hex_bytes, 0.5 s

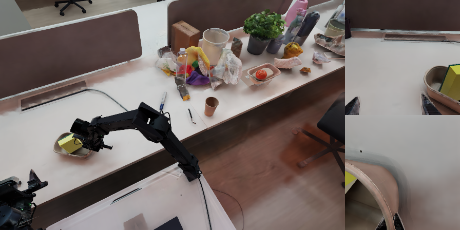R -376 821 386, -41 91 6, 89 42 -16, 5. L -549 710 218, -44 13 89, 89 -10 45, 57. Camera 862, 1 82 58, 100 -1 0

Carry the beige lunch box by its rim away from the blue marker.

7D879975E7E680D7EFFE78347CA8815E36889685D5
